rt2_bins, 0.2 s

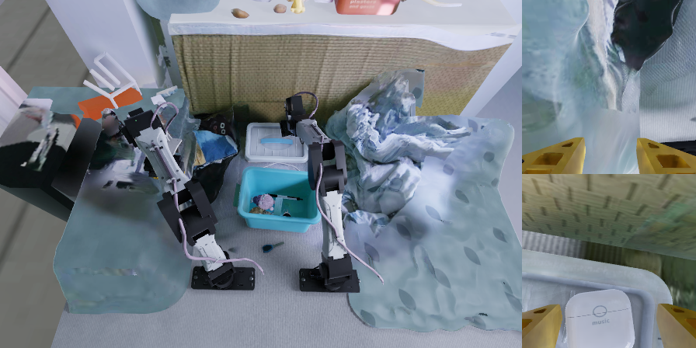R 601 -76 43, 60 -5 -80, 14 -98 16, 62. L 254 332 219, 1 0 -100, -10 -100 0, 32. Camera -188 47 994, 51 1 -86, 2 -100 0

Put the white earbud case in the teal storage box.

0 128 128 127 129 127 128 87 128 128 128 128 128 128 166
